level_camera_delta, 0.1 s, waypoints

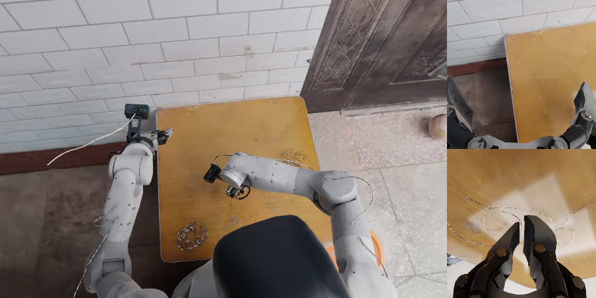R 29 1247 366, 0 100 0, 53 0 85, 3. L -247 942 492, 3 58 81, 100 0 -3, 126. Camera 1300, -2 91 40, 100 2 0

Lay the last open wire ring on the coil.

R474502477500498500497 L500500500500500500501
